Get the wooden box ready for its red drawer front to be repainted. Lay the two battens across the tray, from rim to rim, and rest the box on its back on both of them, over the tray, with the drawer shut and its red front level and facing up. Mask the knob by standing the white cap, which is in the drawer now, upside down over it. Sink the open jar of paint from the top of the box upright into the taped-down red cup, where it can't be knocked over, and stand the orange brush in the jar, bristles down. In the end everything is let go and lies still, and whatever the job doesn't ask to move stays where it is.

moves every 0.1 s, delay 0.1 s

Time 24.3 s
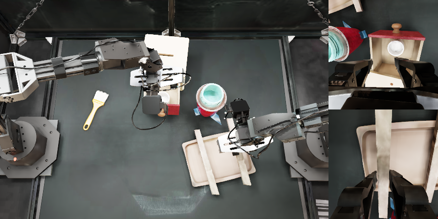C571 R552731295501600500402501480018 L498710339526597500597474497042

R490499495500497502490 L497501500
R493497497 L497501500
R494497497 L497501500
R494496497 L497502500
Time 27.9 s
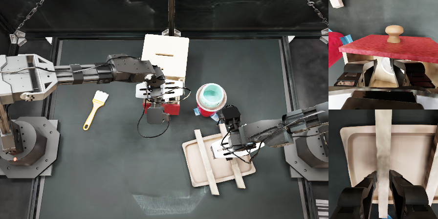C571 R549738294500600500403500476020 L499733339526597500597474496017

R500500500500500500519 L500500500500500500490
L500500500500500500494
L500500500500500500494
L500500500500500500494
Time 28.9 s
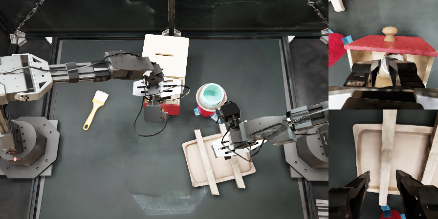C571 R549727296509600504408510462041 L497723339523597498597477496007

R485469513517461475500 L501425495504499489494
R476475514523460474500 L496431482508499480494
R469478516527461475500 L492437472511499472494
R461481518532465477500 L487443462511501465494
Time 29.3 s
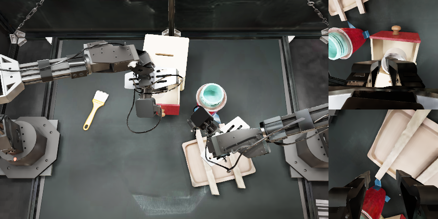C571 R543718302530588537445548432041 L495702335540591507592460496007

R454481520536467479500 L485447459510502462494
R443483522540470483500 L482446455506504457494
R434484523542472486500 L479447451504506454494
R429487523538478491500 L478448449499509452494
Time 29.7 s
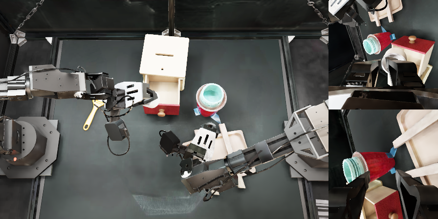C571 R527715309527558577482582445041 L489686321574566513567427489007

R427489522535483495500 L476451446497512452494
R433490520528490498500 L476456447493514455494
R440491518522494500500 L475458448490515458494
R455491516515498501500 L476466450489518465494
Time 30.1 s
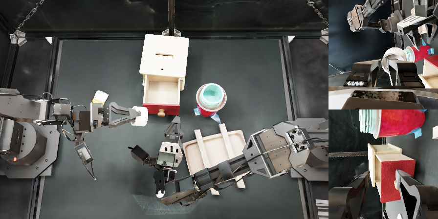C571 R503714316513522597500598478041 L481670303599515499515402486007

R465491512511499502500 L478471454489518470494
R476491506507499503500 L482480462489517477494
R484490503505499503500 L485485467490515482494
R491489501503500503500 L490493477493512489494
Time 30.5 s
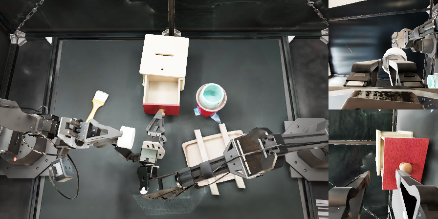C571 R492715320511510599502599490041 L473659287594476478475403501007

R496489500501501503500 L494497483494509493494
R498489499500500503500 L498500491496505497494
R498490499500500503500 L501501495498503499494
R498490499500500503500 L502503497
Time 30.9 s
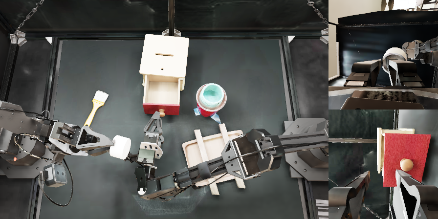C571 R491715320511509599502600491041 L471658283591468473469405506007

R499489499500500503500 L503504498
R499490500501501503500 L503504499
R499491500 L503504499
R499493500 L502502499
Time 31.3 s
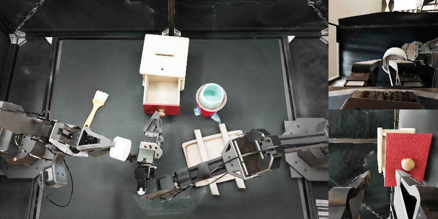C571 R491714320511508599501600491041 L471658283591468472469405507007

R499496500
R500496500
R500497501
R500497500
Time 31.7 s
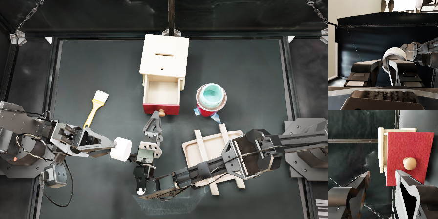C571 R490713320511508599500600492041 L471659282591469472470405507007

R500498500
hold
hold
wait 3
R501505512500499500489
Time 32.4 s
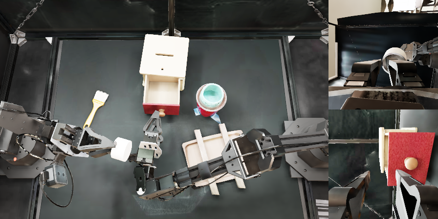C571 R490713320511508599500600492041 L471659282591469472470405507007

R503510524500500500489
R505510538501500499493
R507508545502500498500
R507505548503500498500
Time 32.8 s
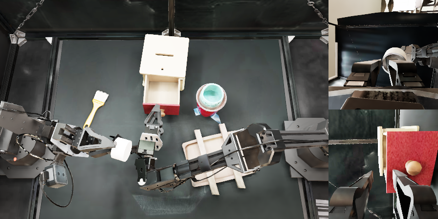C571 R491715329511508599498600492030 L471659282591469472470405507007

R508503549504500498500
R508503545504501498500
R507503541503501498500
R506503534503500498500
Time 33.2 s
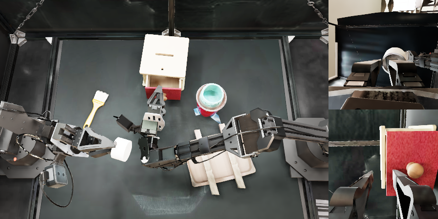C571 R493715344511504599499600496030 L471659282591469472470405507007

R506503528503500498500
R505503522503500498500
R504504518
R503503511
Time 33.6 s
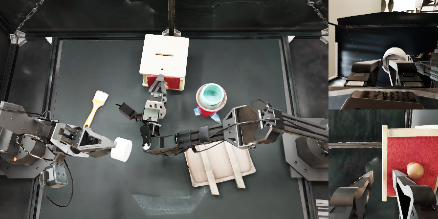C571 R494715354511500599499600500030 L471659282591469472470405507007

R503503506
R503504503
R503504501
R503504501
R502504501
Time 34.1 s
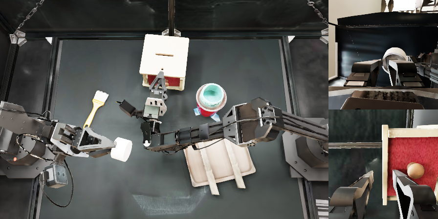C571 R494715355511500599499600500030 L471659282591469472470405507007

R502503501
R502503501
R501502501
R501502501
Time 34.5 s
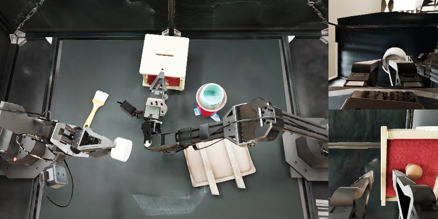C571 R494715355511500599500600500030 L471659282591469472470405507007

hold
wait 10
R500500501500500500470
R500500501500500500470
R500500501500500500484
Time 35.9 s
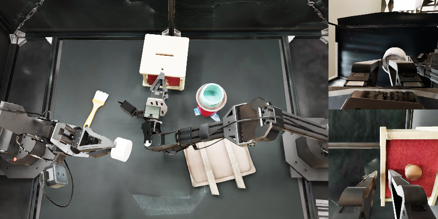C571 R494715355511500599500600500013 L471659282591469472470405507007

R500500500500500500491
R500500500500500500491
R500500500500500500491
R500491503492500501491
R501481506484500502491
R502471509475500503491
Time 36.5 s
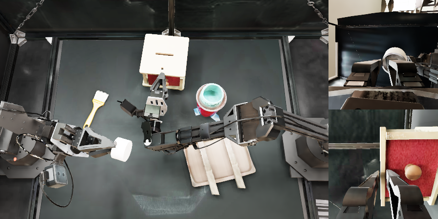C571 R494714356511508599499600492010 L471659282591469472470405507007

R502466510471499504490
R501463508470499504490
R500462507470499505490
R497459504472498506490
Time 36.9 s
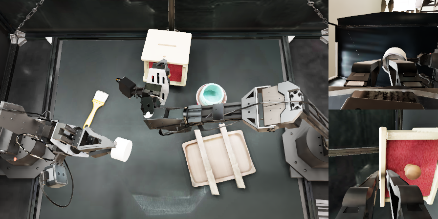C571 R497704363514542589496591458010 L471659282591469472470405507007

R495457501475497507490
R495453498479496507490
R497450496482497507490
R503440489486496507491
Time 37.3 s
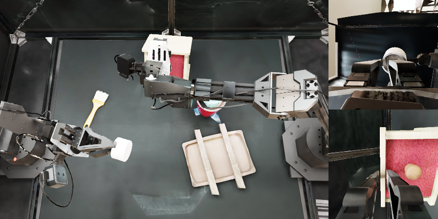C571 R497697365513565574495575434010 L471659282591469472470405507007

R509433485491496507491
R514429480494496507491
R517429476495496507491
R518431472495495506491
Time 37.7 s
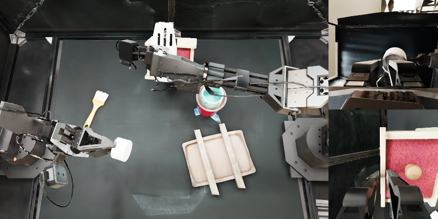C571 R503680361511576563495564424010 L471659282591469472470405507007

R518433468495493506491
R519436464495493506491
R519439462494492506491
R522442460493492505491
